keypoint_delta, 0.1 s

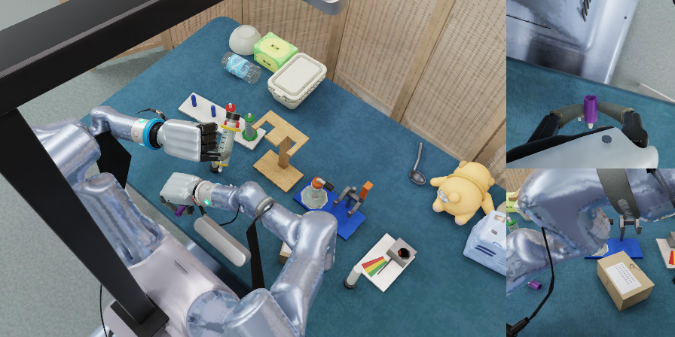R -196 1157 549, -2 99 -13, -90 4 43, 15, tips 3 79 130, 5 119 136, -7 87 84, -25 86 81, -44 91 80. L -64 897 577, 83 53 18, 51 -58 -63, 30, tips -1 68 136, 1 121 144, 11 83 87, 29 84 82, 48 90 80. Camera 1196, 0 86 51, 100 0 0

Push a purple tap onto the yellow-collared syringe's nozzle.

R520488512459493479488491467i500500500r500500500l500500500 L501502493486516524515482486t500500500i500499500l500500500
